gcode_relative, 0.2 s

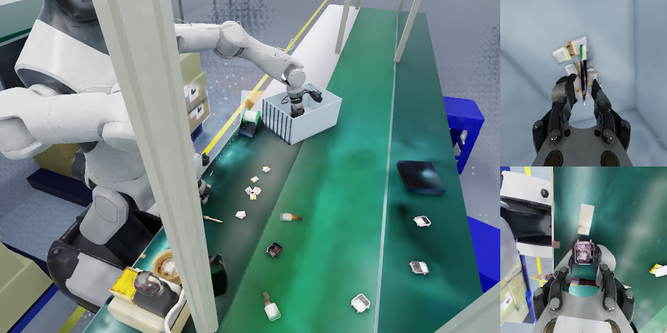R 213 52 17, -6 33 -94, 98 18 -1, 36. L 423 654 30, 17 12 -98, 57 -82 0, 26. Camera 639 -533 803, -27 69 -67, 93 37 0

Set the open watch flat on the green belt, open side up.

T1 G91 G1 X7.6 Y0.1 Z18.3 A0.0 B0.0 C0.0 S0.0
T2 G91 G1 X0.0 Y0.0 Z0.0 A0.0 B0.0 C0.0 S28.2
